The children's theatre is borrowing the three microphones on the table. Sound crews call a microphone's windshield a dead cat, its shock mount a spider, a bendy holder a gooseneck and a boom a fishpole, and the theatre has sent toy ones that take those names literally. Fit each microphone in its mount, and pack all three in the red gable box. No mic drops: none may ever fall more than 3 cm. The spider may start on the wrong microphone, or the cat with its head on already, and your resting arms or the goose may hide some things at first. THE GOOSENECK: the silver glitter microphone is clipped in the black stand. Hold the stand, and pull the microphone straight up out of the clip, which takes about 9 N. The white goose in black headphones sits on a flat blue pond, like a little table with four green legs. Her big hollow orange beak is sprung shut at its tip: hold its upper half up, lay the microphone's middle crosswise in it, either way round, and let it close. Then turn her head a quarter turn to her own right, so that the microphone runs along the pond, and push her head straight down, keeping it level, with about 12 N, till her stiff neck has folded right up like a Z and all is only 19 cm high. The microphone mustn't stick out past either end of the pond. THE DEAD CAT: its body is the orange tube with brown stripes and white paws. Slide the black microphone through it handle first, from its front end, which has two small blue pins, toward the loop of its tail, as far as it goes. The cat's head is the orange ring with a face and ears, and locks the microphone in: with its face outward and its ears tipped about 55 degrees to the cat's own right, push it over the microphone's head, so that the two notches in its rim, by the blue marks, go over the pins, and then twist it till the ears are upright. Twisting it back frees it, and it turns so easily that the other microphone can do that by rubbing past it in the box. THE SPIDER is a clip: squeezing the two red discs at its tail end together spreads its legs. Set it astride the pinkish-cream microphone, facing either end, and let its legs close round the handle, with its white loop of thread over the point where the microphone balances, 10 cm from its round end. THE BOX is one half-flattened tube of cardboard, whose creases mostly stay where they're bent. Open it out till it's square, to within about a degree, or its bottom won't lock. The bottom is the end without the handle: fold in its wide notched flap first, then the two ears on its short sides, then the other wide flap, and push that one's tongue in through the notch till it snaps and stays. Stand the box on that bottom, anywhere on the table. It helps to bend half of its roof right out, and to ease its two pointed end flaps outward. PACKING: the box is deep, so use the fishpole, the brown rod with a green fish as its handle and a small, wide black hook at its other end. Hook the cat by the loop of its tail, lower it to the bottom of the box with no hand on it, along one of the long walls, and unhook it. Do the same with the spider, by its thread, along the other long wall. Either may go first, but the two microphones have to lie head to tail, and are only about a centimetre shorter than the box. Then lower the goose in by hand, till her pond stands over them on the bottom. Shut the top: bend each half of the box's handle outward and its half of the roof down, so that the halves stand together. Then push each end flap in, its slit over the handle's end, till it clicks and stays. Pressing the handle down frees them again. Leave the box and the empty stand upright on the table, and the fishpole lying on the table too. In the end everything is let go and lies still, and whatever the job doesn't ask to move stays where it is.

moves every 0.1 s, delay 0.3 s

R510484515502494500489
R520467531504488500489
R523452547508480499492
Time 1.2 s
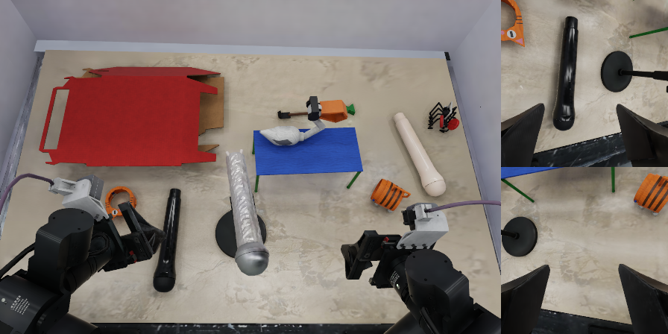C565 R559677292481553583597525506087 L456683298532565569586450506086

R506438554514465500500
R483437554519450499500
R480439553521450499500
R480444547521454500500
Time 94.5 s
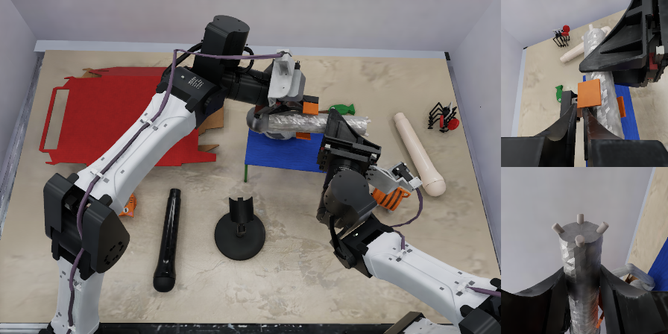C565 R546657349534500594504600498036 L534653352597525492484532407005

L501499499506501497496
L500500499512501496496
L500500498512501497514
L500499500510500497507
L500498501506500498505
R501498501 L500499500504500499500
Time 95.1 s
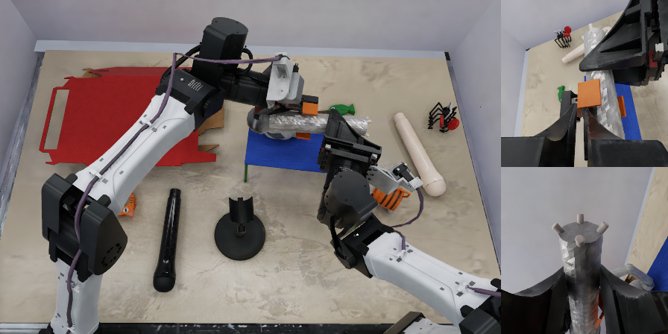C565 R546657349534500594505600498036 L534653352597524492484536408005

R501498501 L501498501504500498500
R501498501 L501498501504500498500
R501498501 L501498502504500498500
R501498501 L494500500502501499500
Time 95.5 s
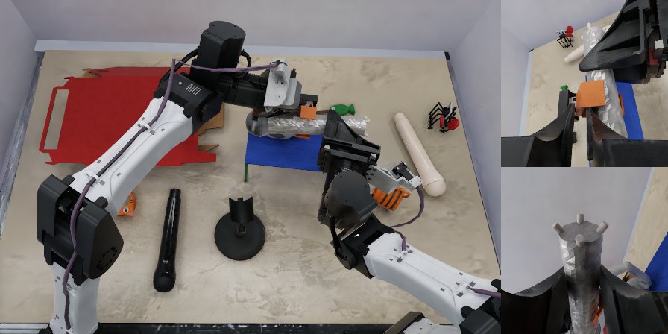C565 R545657349533501595506600497036 L533653352597524493484538409011

R501498501 L487502499499502499500
R501498501 L484502499
R501498501 L482501499498502499500
R502497501 L480499501
R503497501502502502490 L479497502499501500500
R503496501502502502490 L476490505498500499500
R504496501502502502490 L474484507
R505494501502503502490 L475479508
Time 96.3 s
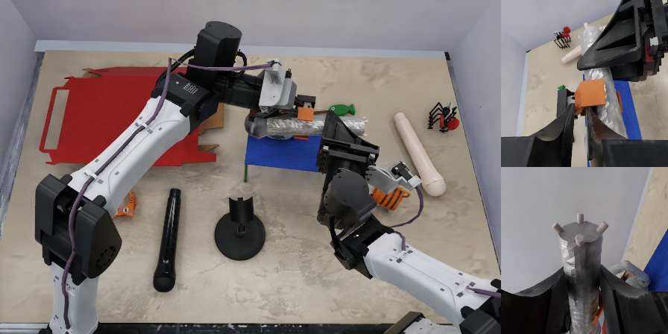C565 R545658349532501595507600496036 L531654351597523491483537409011

R506494501502503502490 L477476508500499498500
R505494501502503502490 L484474508502500498500
R504494501502502502490 L490472507503500497500
R503494501 L495471507505501496500
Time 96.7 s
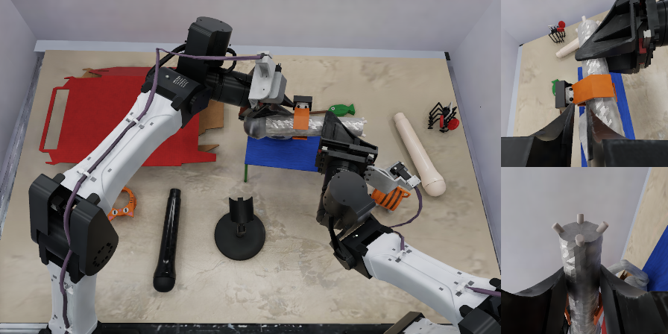C565 R544659349532502595507600496036 L526654351596525490482529406011

R500497501502500503490 L498475507507502494500
R499500501502499504490 L499478509509502494500
R498501501502498504490 L501479509510502493500
R497499501502498504490 L502478510511502493500
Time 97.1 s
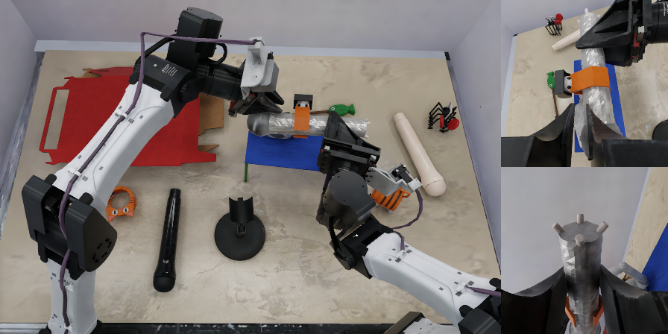C565 R546658349535502594505600496036 L522652351595528490483522404011

R496498501503497504490 L502477510512502492500
R496497501503497504490 L502477510512502492500
R496497501502497503490 L502478510511502492500
R496497501502497503490 L502478510511502493500
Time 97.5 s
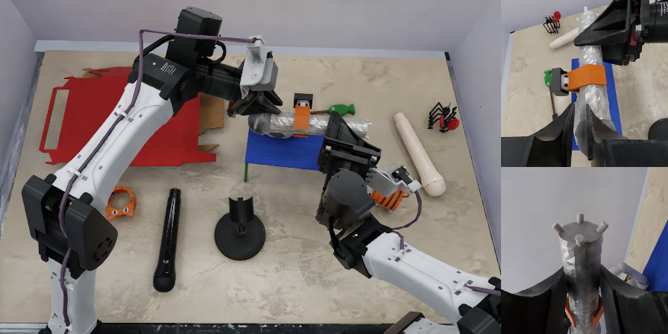C565 R546659349536502593503600497036 L522652351595529489483520404011

R496497501502497502490 L502478510511502493500
R496497501502497502490 L502478510511502493500
R496497501502497502490 L502478510511502493500
R496497501502497502490 L502478510511502493500
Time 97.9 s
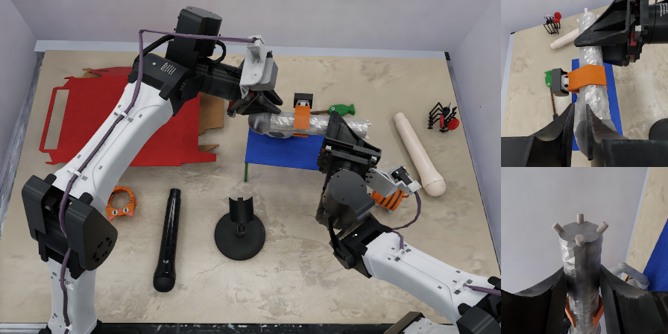C565 R547659349536502593502600497036 L522652351595528489483521404011

R496497500502497502490 L502479509511502493500
R495497500502497501490 L502480509511502493500
R495497500502497501490 L503481508511502493500
R495497500502497501490 L503481508511502493500
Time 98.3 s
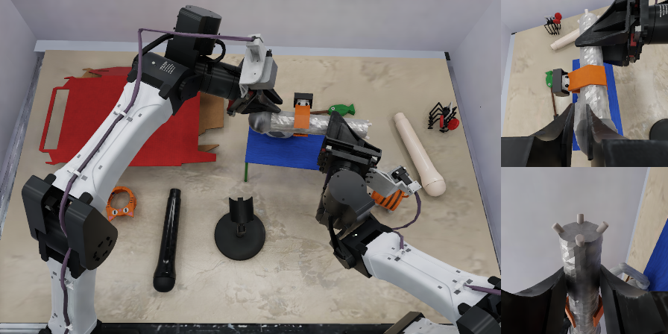C565 R547659349536502593501600497036 L521652351595528489483521404011

R495497500502497501490 L503481509511502493500
R495497500502497501490 L503481509511502493500
R495497500502497501490 L503481509511502493500
R496497500502497501490 L503481509511502493500
R496497500502497501490 L503481509511502493500
R497498500 L503482509510501494500
R497499500 L503484508510501495500
R497500500 L503487506508501496500
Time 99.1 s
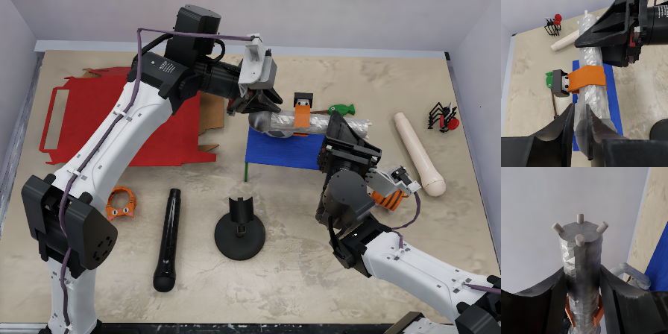C565 R547658349536502593500600498036 L521651351596527489483522404011

R497500499 L502488505507500497500
R497500499 L502489504506500497500
R497500499 L502489505506500497500
R497500499 L502489504506500497500
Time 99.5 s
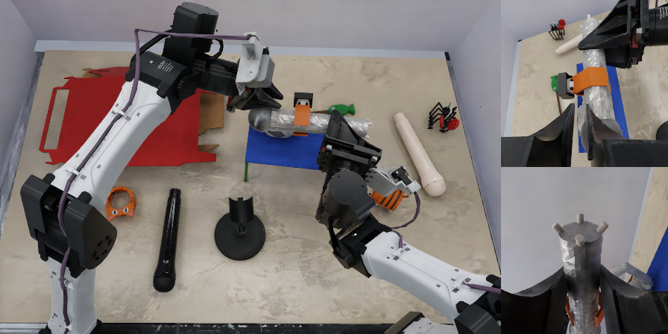C565 R547658349536501593500600499036 L522650352596525489482525405011

R497500499 L502490504505500497500
R497500500 L502490504505500498500
R498500500 L502490504505500498500
L501491504505500498500
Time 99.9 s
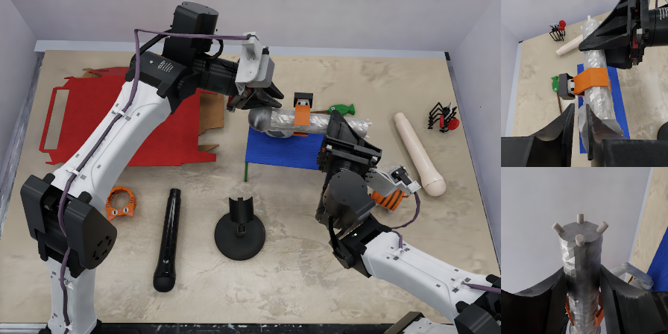C565 R547658349536501593500600499036 L522649352596525489482526405011

L501492504505500498500
L501493503504500498500
L501493503504499498500
R500497501500500498490 L504497505501495500500
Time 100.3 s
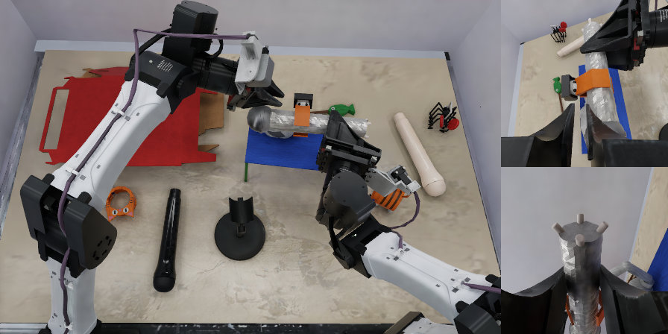C565 R546658349535501594499600499036 L522648353596524489482527405011

R501495502500500496490 L507501506497491502500
R502496501499500495490 L508505508494487504500
R502497501499500494490 L509509510491484505500
R501497500499500496490 L508509511492484505500
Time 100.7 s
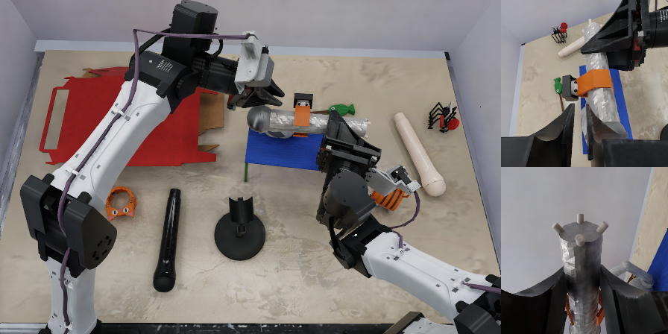C565 R546658349534501594499600499036 L522648353596524489483527405011

R501497500499501497490 L508509510493486504500
R501497500 L507508510494487504500
R501497500 L506508510495488503500
R501496500 L505509511494488504500
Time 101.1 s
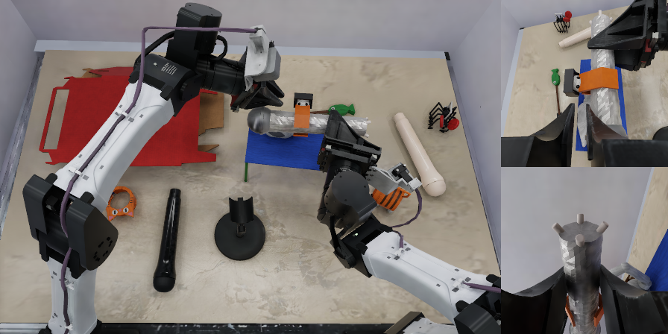C565 R546658350534501594503600498036 L523651355596528497492518402011

R501497500 L503509512494487504500
R501496500 L503509512494488504500
R501497500 L503506510496491503500
R501497500 L504502507499493502500
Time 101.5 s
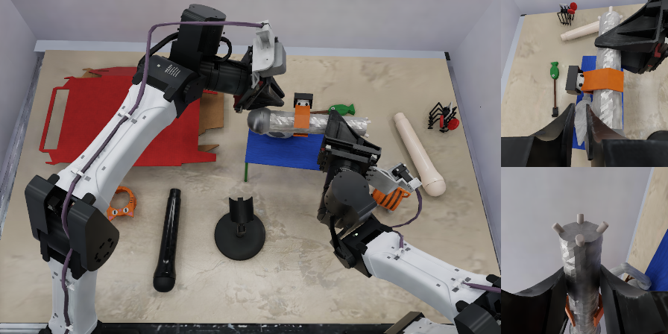C565 R546658350534501594503600498036 L523653356595531503499511401011

R501496500 L505498505501495501500
R501496500 L505497504501496501500
R501496500 L505497504502496501500
R501496500 L505497504502496500500
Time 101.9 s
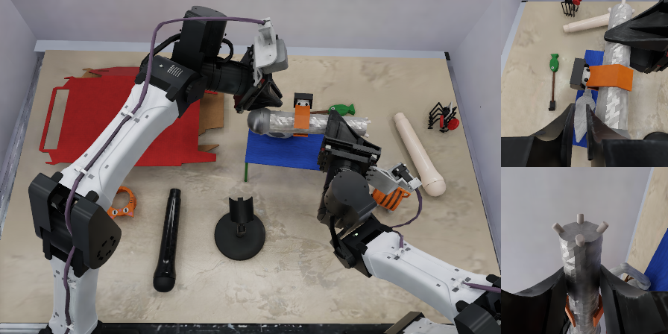C565 R546658350534501594504600498036 L522655358594533507505506400011

R501496500 L505497504502496500500
R501496500 L505497504502497500500
R501496500 L505497504502497500500
R501496500 L505497504502497500500
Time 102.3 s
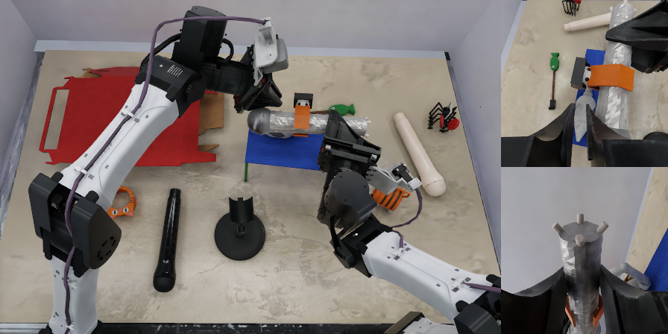C565 R546658350534501594504600498036 L522656358594534507506505400011

R500496500 L506496503502497500500
R500496500 L506497503502497500500
R500497501 L506496503502497500500
R500497501 L505496504502497500500
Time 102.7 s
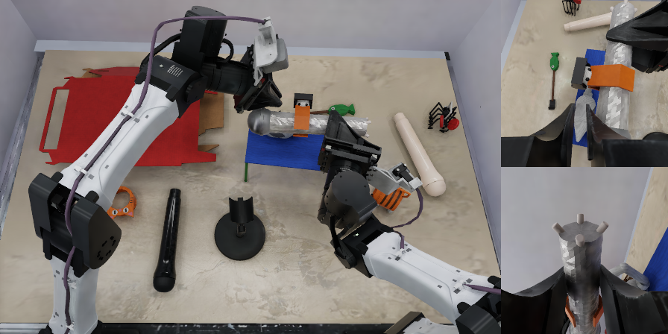C565 R546658350534501594505600497036 L522656358594534507506505400011

R500497501 L505496504503497500500
R500497501 L505496504503497500500
R500497501 L505496503503497500500
R500497500 L505497504503497500500
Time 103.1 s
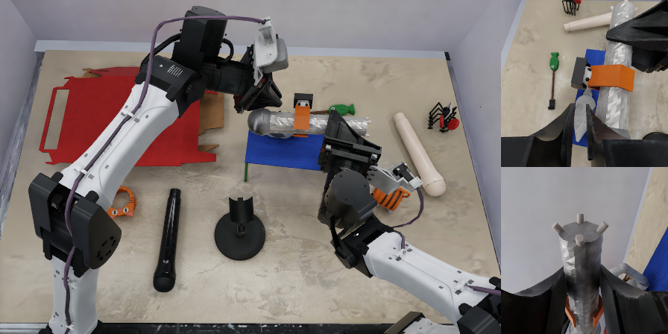C565 R546658350534501594505600497036 L522656358594534507506505400011

R500497500 L505496504503497500500
R500497500 L505496504503497500500
R500497500 L505496504503497500500
R500497500 L505496504503497500500
R500497500 L505496504503497500500
R500498500 L505496503502497500500
R500498500 L504496503502498500500
L502496503
L501496503
L501496503
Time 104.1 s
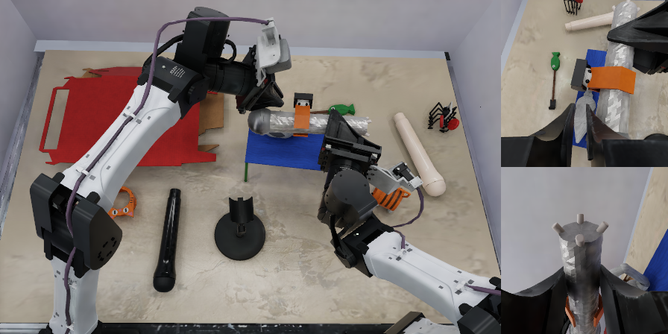C565 R546658350534501594505600497036 L523656358593535509507506400011

L506496504502499499489
L511496504502499499489
L513498505502499499495
L513499506
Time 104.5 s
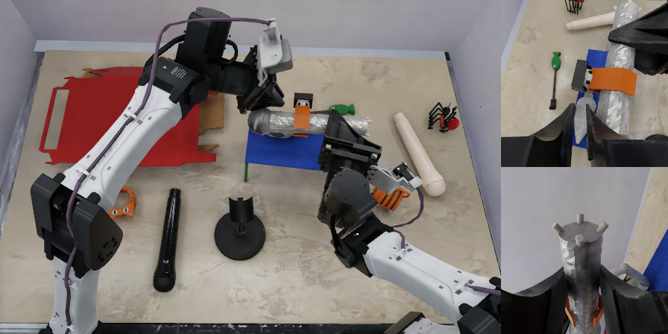C565 R546658350534501594505600497036 L523656358593535510508506401009

L508500506
L504499505
L501498504
L500497503
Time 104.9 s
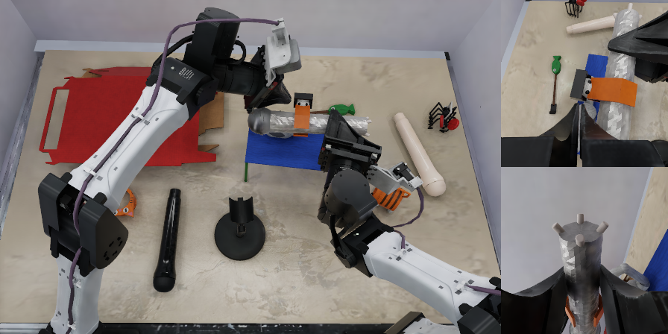C565 R546658350534501594505600497036 L527656358593535510508507401000

L502496503
L504496503
L506496503
L507497503
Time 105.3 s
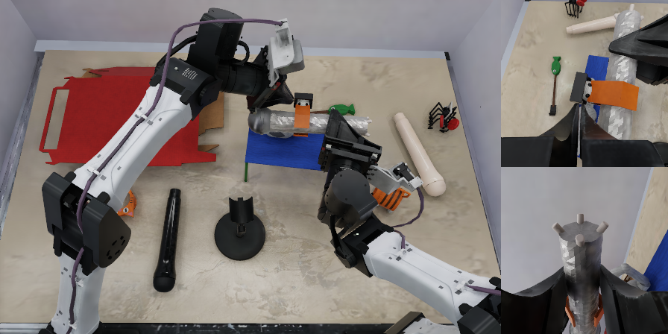C565 R546658350534501594505600497036 L528656359593535510508507401000

R497500501 L507498502
R495499501 L508499501
R494498501 L509499499
R494499502501500500490 L510499499
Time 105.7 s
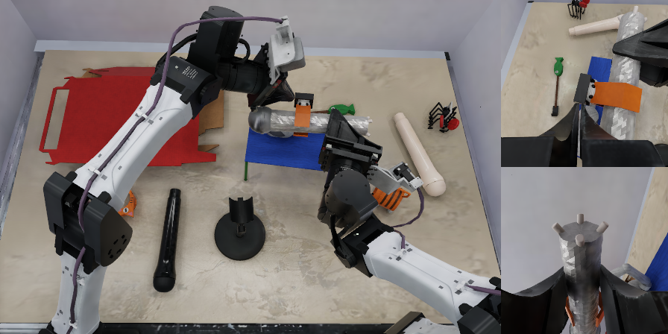C565 R547657350535500594505600498036 L528655360593534511509507401000

R494503501499499499490 L510500498
R495506500 L510501498
R494507500498498499490 L505503497
R494507500498498499490 L501503497499502500500
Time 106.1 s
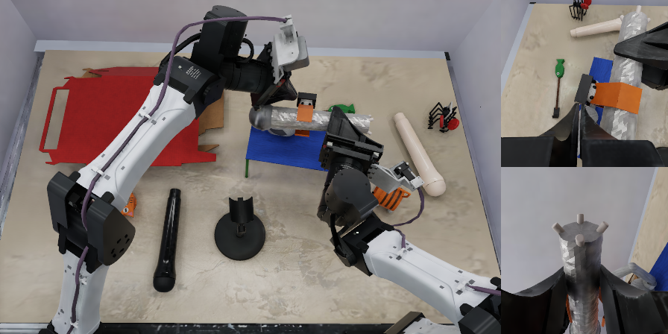C565 R547656350536499593504600499036 L530655360593534512510508401000

R494507500498498499490 L500503497
R494507500498498499490 L500503497
R494507500498498499490 L500503496
R494507500498498499490 L500503496
R495507500 L500503496
R496507500 L500503496
R497505500 L501503496
R498504500 L501503496
